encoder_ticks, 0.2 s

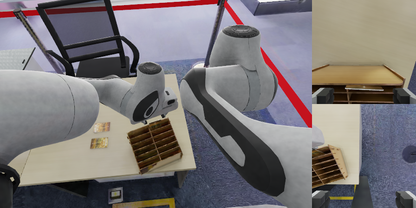R joints -1 -40 1 -153 -1 114 45, 336 -253 309, 1 -2 -100, 0 -100 2, 78. L joints -34 4 -4 -134 1 137 -10, 403 -62 173, 0 0 -100, 29 -96 -1, 69. Camera 34 -61 777, 59 -2 -81, -9 -100 -4
2039,1592,2055,305,2042,3344,2555,78,1659,2089,2008,524,2055,3608,1931,69

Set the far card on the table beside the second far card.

2039,1592,2055,305,2042,3344,2555,78,1659,2108,2006,516,2051,3639,1955,69
